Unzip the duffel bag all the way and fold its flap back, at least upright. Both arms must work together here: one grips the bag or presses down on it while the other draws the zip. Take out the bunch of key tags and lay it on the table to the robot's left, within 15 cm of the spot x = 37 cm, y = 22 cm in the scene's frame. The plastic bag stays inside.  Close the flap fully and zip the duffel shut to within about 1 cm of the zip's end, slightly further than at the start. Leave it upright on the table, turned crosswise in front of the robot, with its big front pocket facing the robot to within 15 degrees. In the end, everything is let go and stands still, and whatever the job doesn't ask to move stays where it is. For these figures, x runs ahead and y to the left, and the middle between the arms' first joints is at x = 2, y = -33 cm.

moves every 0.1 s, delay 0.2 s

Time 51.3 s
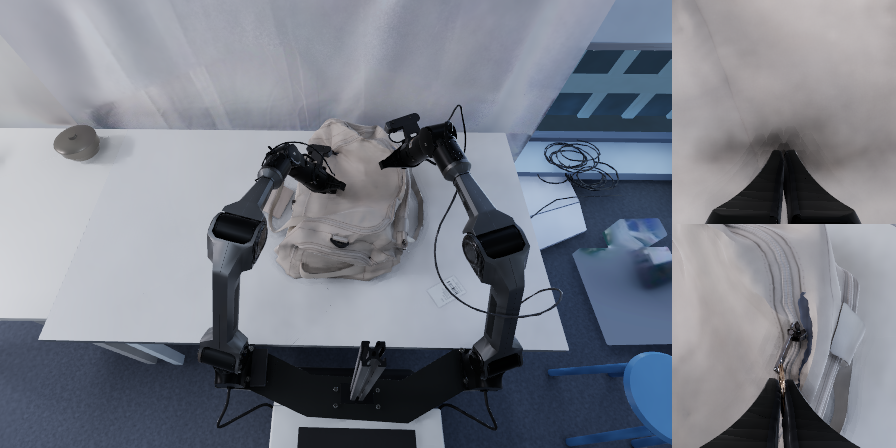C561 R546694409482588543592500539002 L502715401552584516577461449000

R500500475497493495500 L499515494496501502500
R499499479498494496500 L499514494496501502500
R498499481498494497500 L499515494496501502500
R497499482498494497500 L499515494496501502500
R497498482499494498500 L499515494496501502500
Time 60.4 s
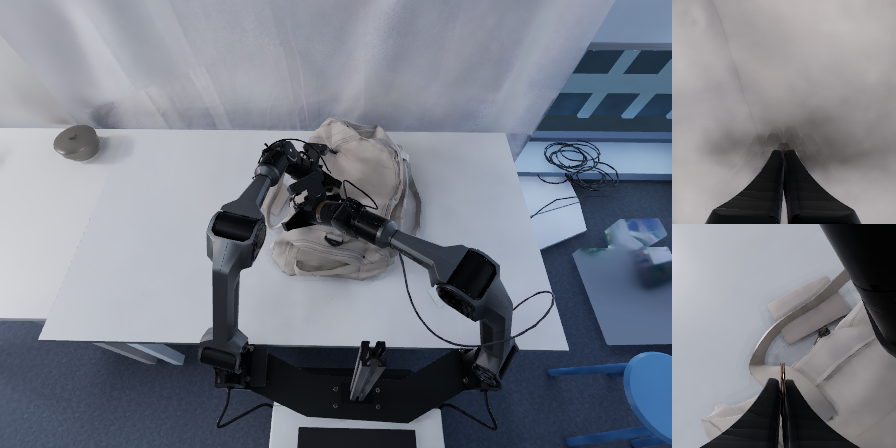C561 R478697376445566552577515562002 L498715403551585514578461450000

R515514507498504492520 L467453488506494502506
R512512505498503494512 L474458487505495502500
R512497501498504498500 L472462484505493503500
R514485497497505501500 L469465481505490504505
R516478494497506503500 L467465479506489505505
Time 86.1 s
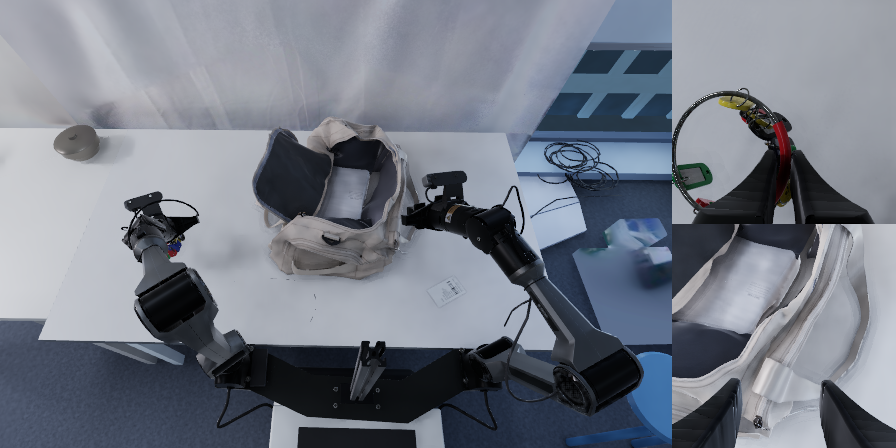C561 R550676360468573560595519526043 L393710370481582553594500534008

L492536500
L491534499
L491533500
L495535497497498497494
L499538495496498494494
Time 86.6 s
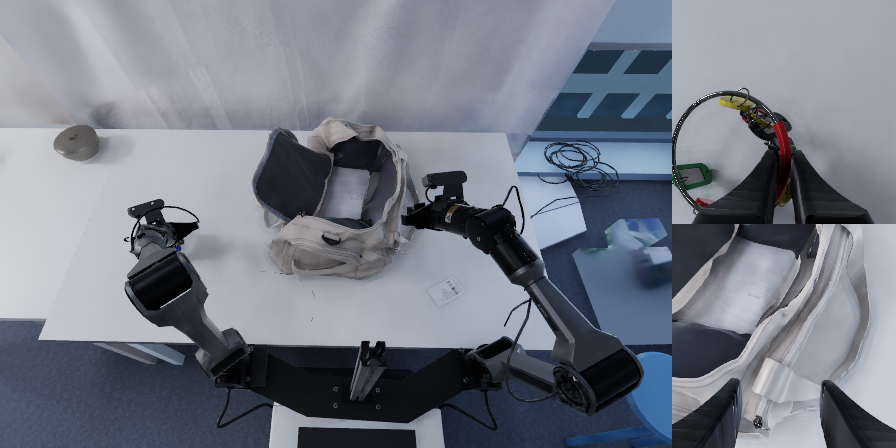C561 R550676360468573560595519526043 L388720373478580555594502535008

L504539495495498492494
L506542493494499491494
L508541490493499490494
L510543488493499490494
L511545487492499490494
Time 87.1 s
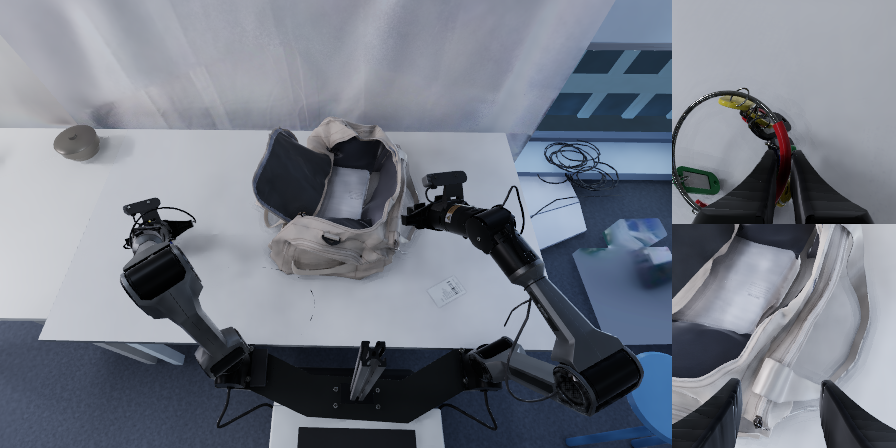C561 R550676360468573560595519526043 L382721377473577558593506536008

L513547487492499489494
L514549488492499488494
L518550490492500487494
L518549488492500488494
L519547486492500488528
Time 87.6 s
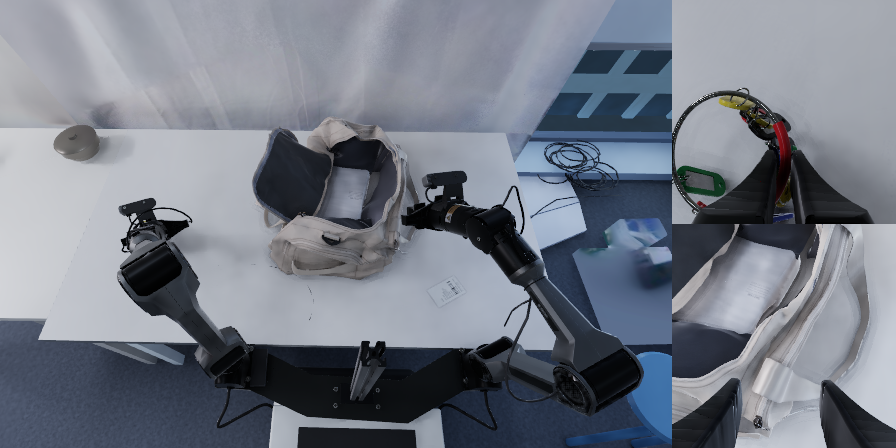C561 R550676360468573560595519526043 L379722378470575559593507537008

L520546484491500488528
L519541485491500489519
L514525490495500493500
L510516494497501495500
L507511496498501497500
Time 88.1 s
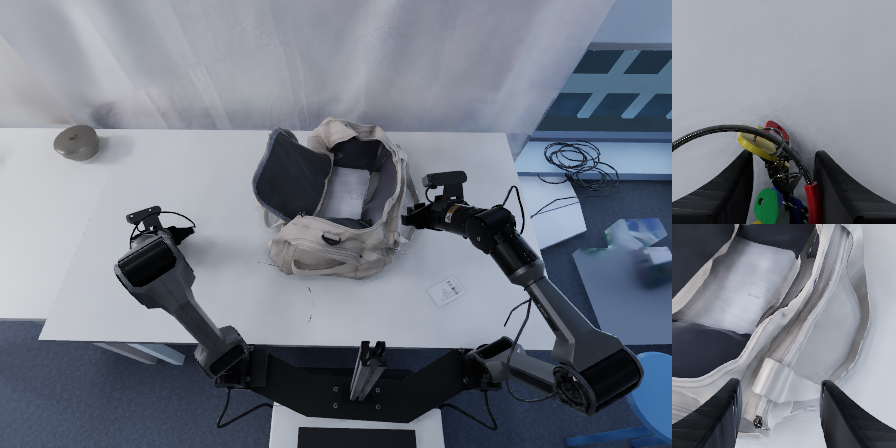C561 R550676360468573560595519526043 L381732375477581554593502538034

L505506498
L503503499
hold
hold
hold
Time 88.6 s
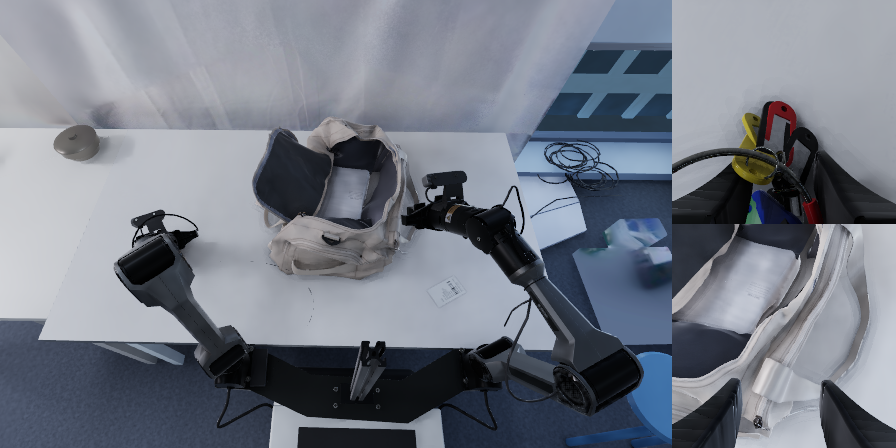C561 R550676360468573560595519526043 L384735374480583552593500537034

hold
hold
L502493495
L504486491
L505480488
L504474487
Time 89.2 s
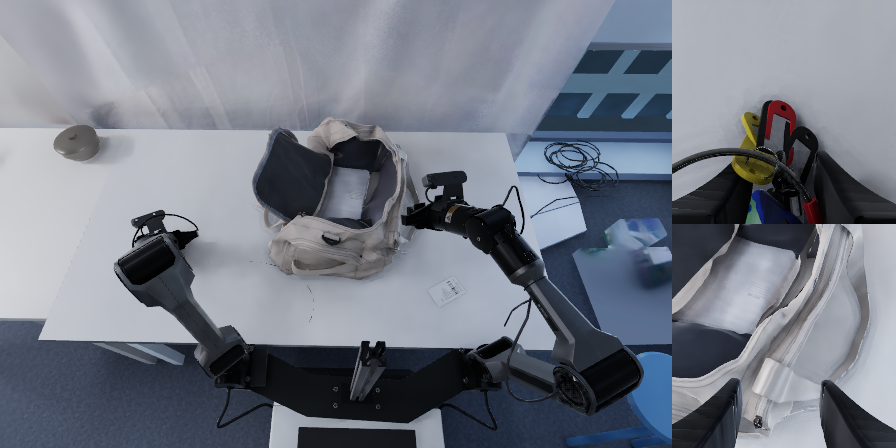C561 R550676360468573560595519526043 L384735373480583552593499537034

L501470486
L500468486
L501463486
L502460486
L501457486
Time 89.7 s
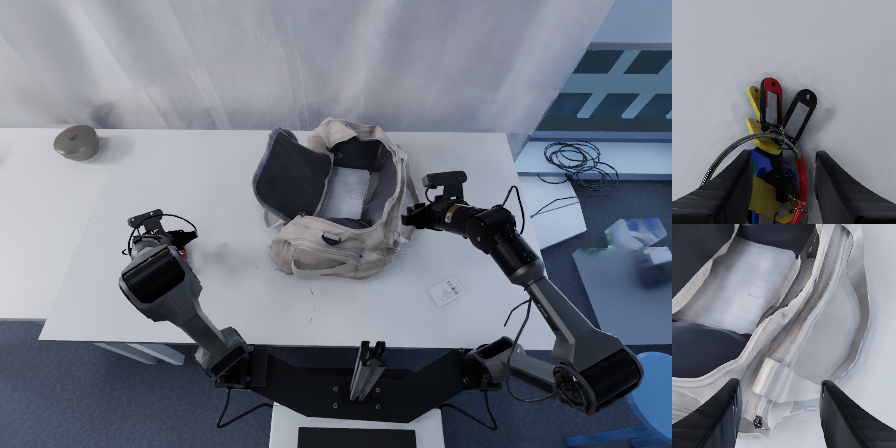C561 R550676360468573560595519526043 L388726369482584552593498536034

L499455487
L496465492501499503500
L494477497502498503500
L494487500502498503500
L493489501502498503500
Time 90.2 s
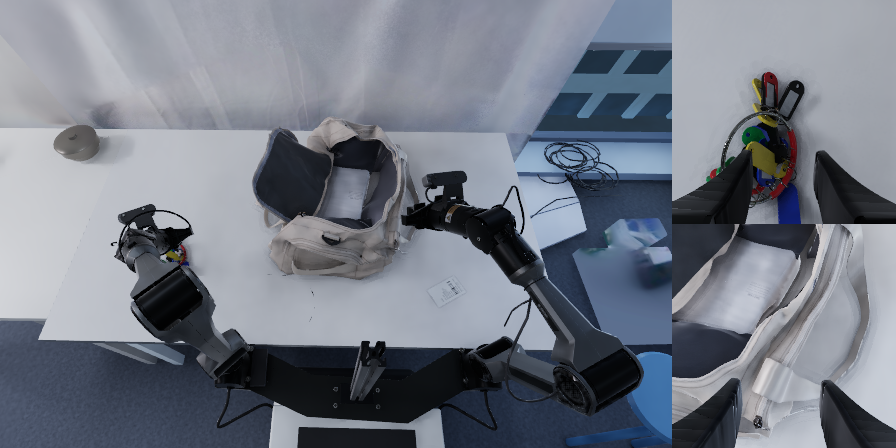C561 R550676360468573560595519526043 L390714363483585551594497535034

L493489501502499503500
L493489501502499503500
L494491501502499503500
L496494501
L497497501
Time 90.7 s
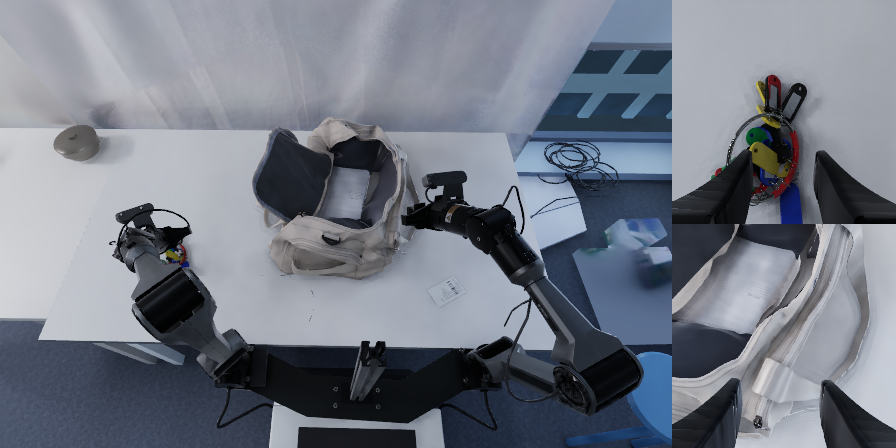C561 R550676360468573560595519526043 L390712363482584551593498536034

L497498501
L498499501
hold
hold
hold
hold
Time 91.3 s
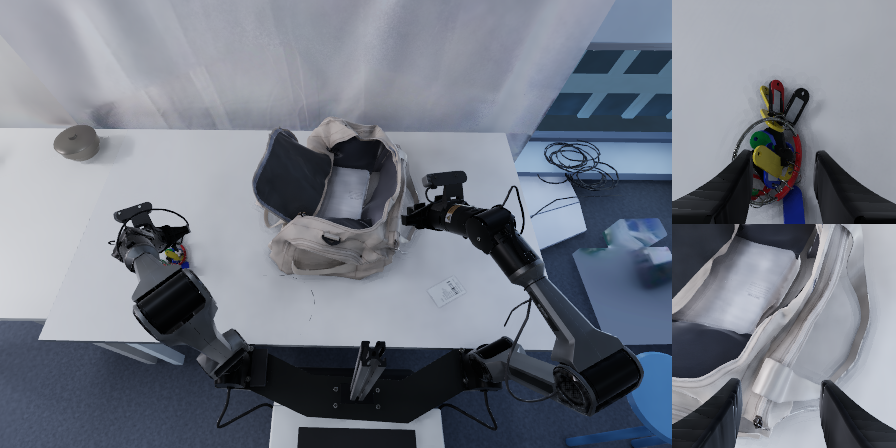C561 R550676360468573560595519526043 L389711363481583552593499536034

hold
hold
L514500505501505500494
L529500511502509500494
L537501514503511500500
L543503514503513499494
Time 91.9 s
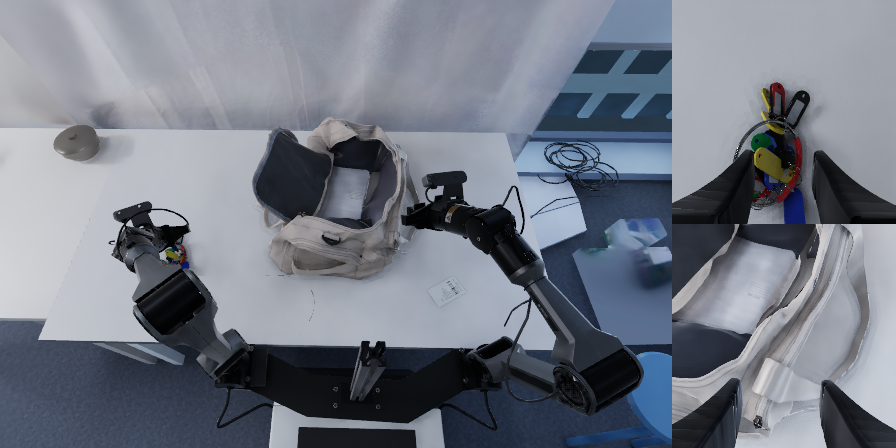C561 R550676360468573560595519526043 L390710364481583553594499535031

L544503514503513499494
L543503514503513499500
L543503514504513499493
L544503514504513500494
L543503513503512500500
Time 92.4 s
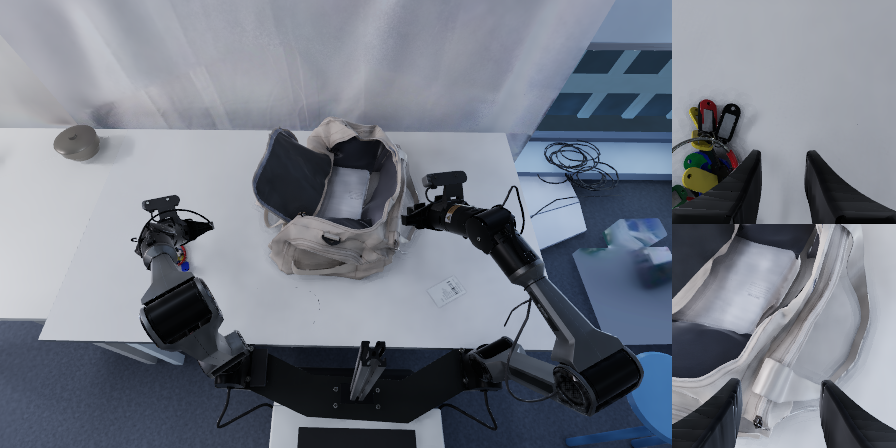C561 R550676360468573560595519526043 L406709371490580560598498518022

L543503513503512500493
L543503513503512499493
L542503512503512499500
L542503512503512499500
L543504513503513500500
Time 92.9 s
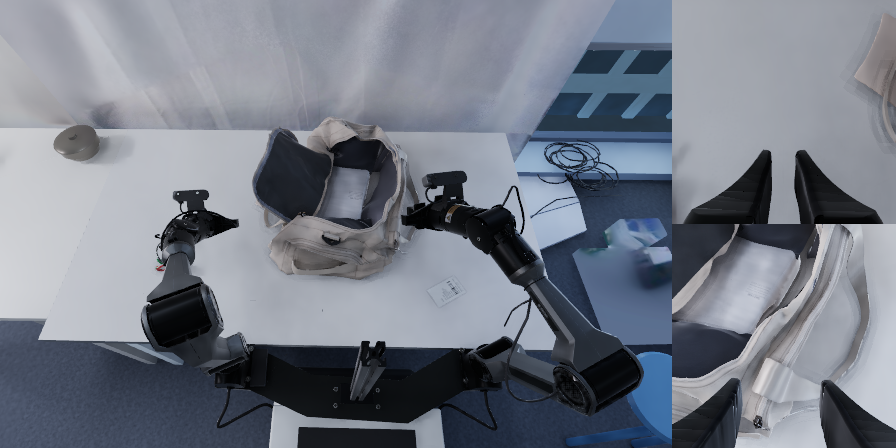C561 R550676360468573560595519526043 L423709377501576565600498501012

L542505512502513500500
L542505511502513500488
L543505512502513499488
L537504511502511499500
L532492508500507499500
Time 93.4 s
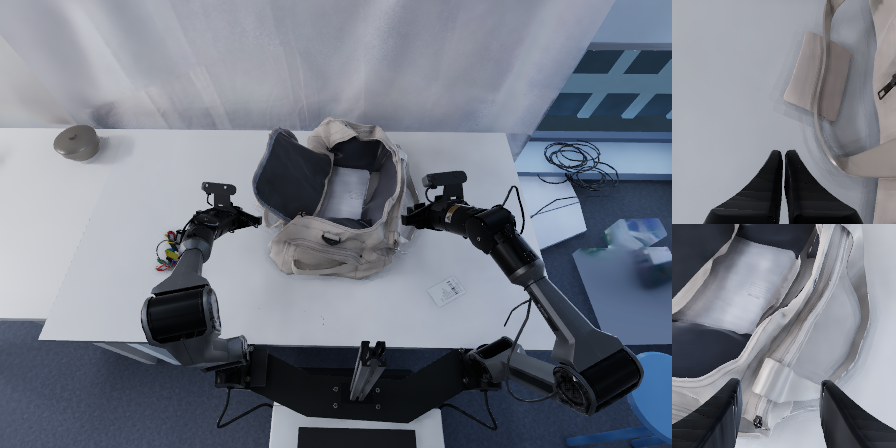C561 R550676360468573560595519526043 L440708382512572569599499483001

L529481504500503500500
L526472500
L524467497
L524466495
L525467493
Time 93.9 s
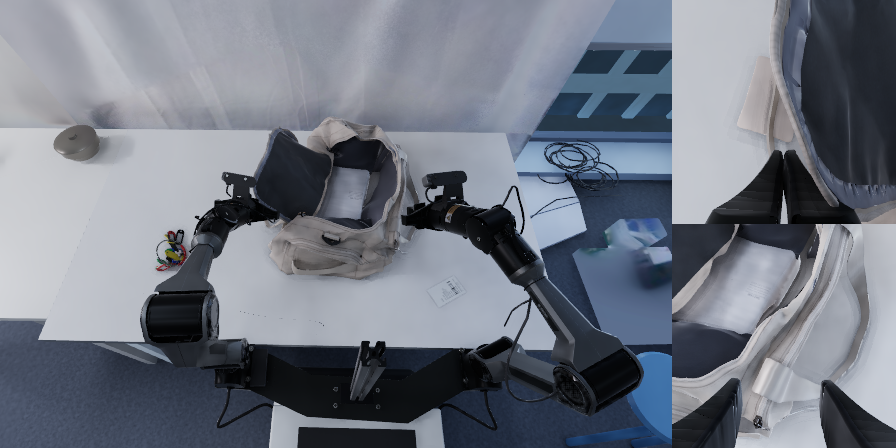C561 R550676360468573560595519526043 L452702385517570569597500476000

L528470492497501499500
L529471491
L531474491
L533476490
L535480490
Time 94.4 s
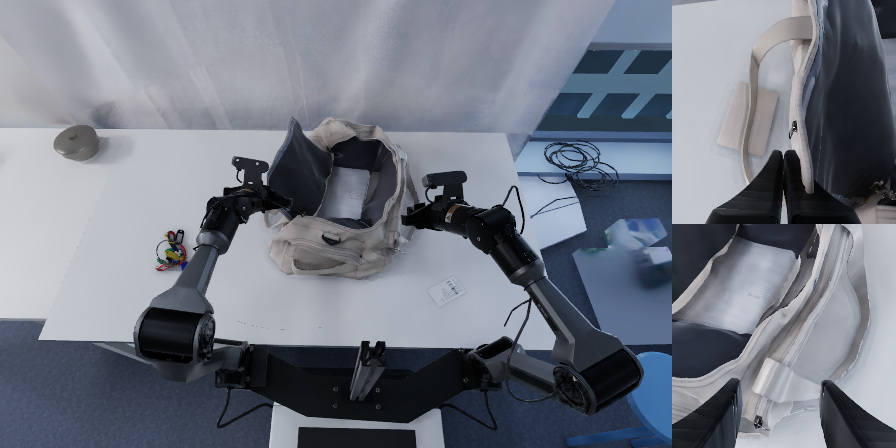C561 R550676360468573560595519526043 L462687384518570569597500475000

L536482489
R502508501500493497492 L537486489
R504517501499487495492 L538490490
R505524501499481493490 L539496491
R505530501498479492493 L539501491
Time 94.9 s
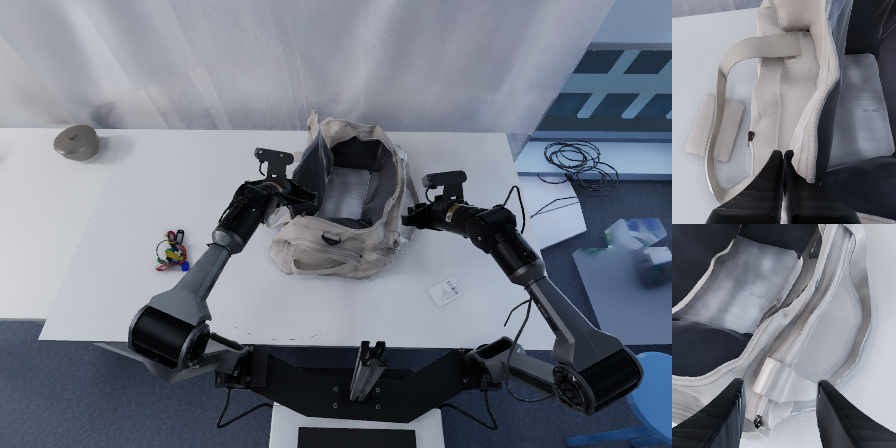C561 R550676360467573559594519529038 L477677380518570569597499475000

R505533501497478491490 L531506492495498502514
R505534500496478491493 L523508492493497503506
R506534499496478491490 L503510493488494503500
R506534498496479491492 L487512493483493503500
R506533498496479491490 L478513492481492501510
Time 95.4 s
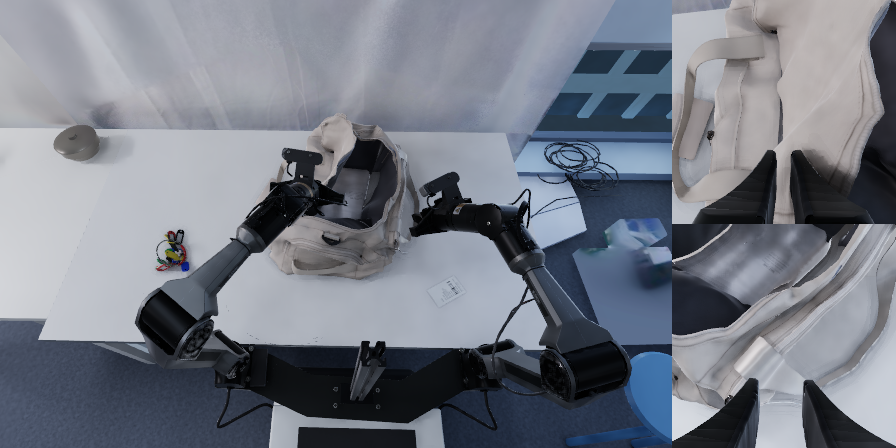C561 R552685361459577548583510555022 L491675377517572567597499477005

R506533497496479492493 L475514492480493500511
R505533497496478492494 L477515492480493500511
R504534497496478492500 L478516493480494500506
R500535496496483494495 L485523496483495502500
R497536497496489496500 L491528500486497503500
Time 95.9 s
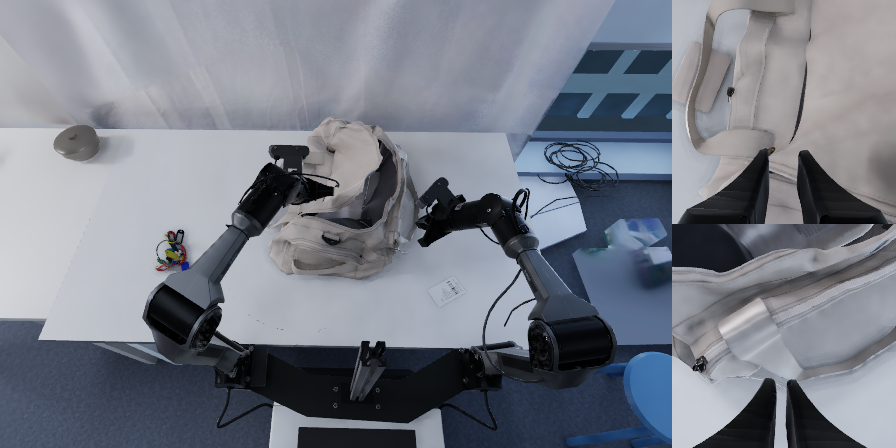C561 R554696361456583534564503577004 L482677375510585551599494489016

R493537497497494499500 L498534504489498505500
R490537498498498500500 L502535505491499505500
R490530497 L503529504493499504500
R491521497 L502525505495499504500
R493514497 L503523504497500503500
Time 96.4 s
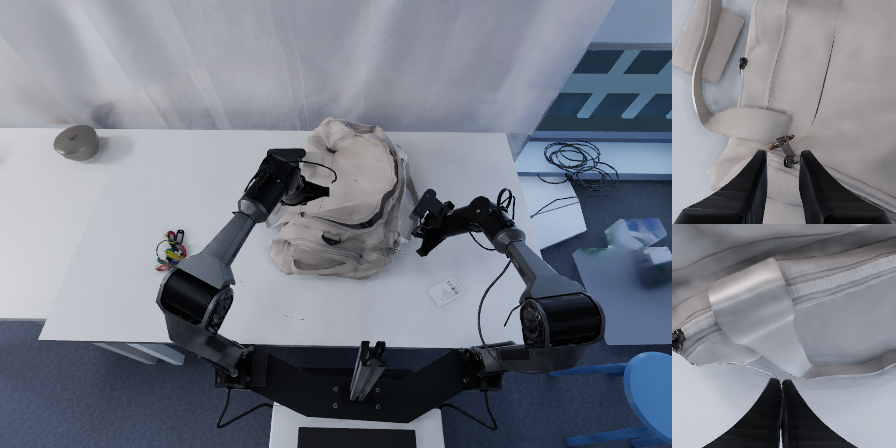C561 R553708361456586527555502584000 L480687376505592539600497495018

R494511497 L503522504497500503500
R495511496 L503521502497500502500
R495511496 L502519501497500502500
R496511496 L502517500497501502500
R494510496 L501514499497501502500
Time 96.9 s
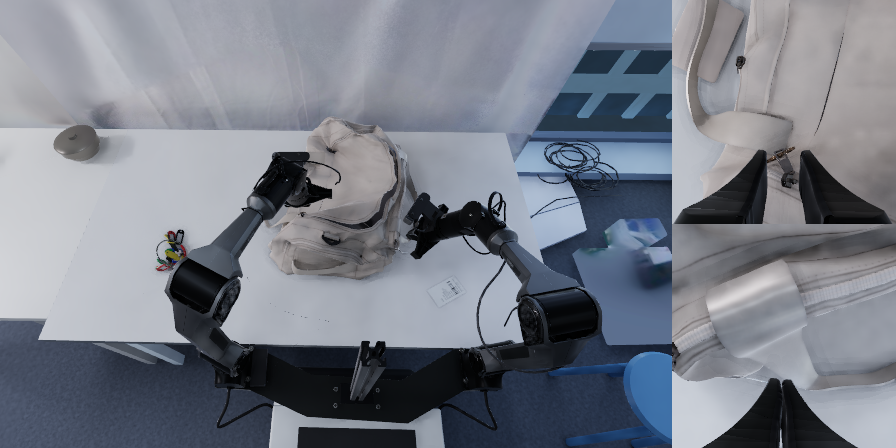C561 R551711362456585527554501584000 L480693379503593537600499497018

R493510496 L501511498498501502500
R491510495 L500510497498501502500
R494510496 L500510497498501502500
R497509496497500500500 L500509497498501502500
R499509496497500500500 L500508497498501502500
